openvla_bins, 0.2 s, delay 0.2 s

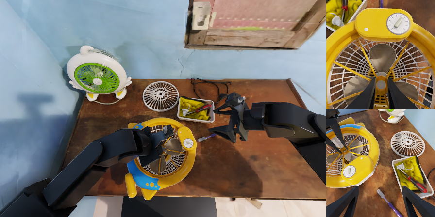R 166 39 466, -69 8 71, 38 -80 46, 69. L -5 133 499, 55 24 80, 34 81 -48, 18. Base. Camera 622, -1 -51 -86

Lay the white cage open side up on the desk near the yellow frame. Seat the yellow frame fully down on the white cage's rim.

128 128 128 128 128 128 179 126 130 130 126 126 129 45 128 128 128
